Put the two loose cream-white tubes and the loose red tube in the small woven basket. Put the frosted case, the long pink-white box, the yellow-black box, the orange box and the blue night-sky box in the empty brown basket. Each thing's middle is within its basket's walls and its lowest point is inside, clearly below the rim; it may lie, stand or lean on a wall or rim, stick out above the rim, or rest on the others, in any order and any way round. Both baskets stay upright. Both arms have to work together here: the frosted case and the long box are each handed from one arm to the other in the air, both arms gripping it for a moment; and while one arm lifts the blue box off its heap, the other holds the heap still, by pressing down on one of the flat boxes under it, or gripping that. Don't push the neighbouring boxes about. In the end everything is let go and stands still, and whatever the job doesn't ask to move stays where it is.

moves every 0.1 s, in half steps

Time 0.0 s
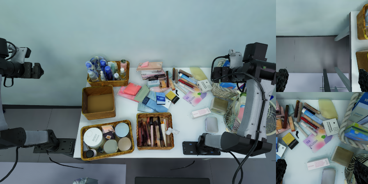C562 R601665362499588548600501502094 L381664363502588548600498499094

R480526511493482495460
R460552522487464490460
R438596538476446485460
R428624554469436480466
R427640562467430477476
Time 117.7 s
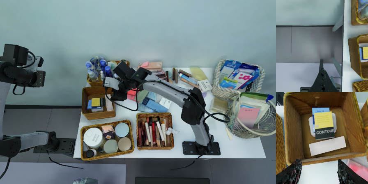C562 R472702353440580499507506600048 L394668352500592539600499500000

R650466567503578497488
R655472565502576496488
R658478558502574496489
R660486554500572496494
R670504539494572489500
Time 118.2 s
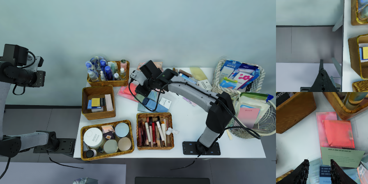C562 R506704363454586522552506585032 L394668352500592539600499500000

R680518528488570482500
R681518526488570482500
R681518525488568482500
R679518524490568483500
R676518522490566483500
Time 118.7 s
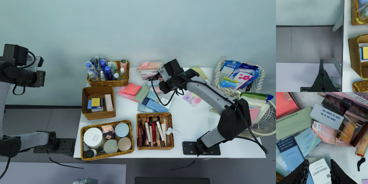C562 R542710371476592532585504552032 L394668352500592539600499500000

R652532522492552483500
R627546523494536484500
R570566530496516494500
R522578545502504505500
R493558541505494509500
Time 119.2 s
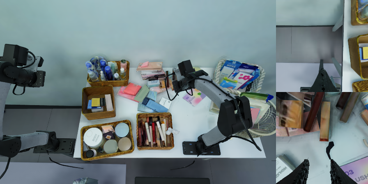C562 R562723376490595530595500531032 L394668352500592539600499500000

R486528527506492507500
R495496522509498504500
R505488519510506498500
R508492512506506496500
R506494507503504497500
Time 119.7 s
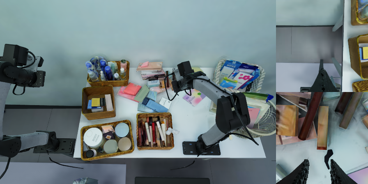C562 R562725379489594533595500531032 L394668352500592539600499500000

R504494506
R502494505
R503494503
R502494505
R502494505
R502494505
R502494505
R503494503
R503494503
R500494504
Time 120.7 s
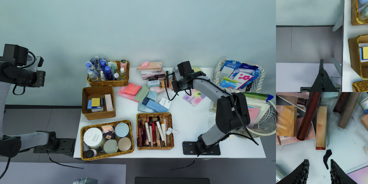C562 R562725379490594534595499531032 L394668352500592539600499500000

R500494504
R492522503
R481550503502500501500
R480566506
R483570508
R491548520504502500500
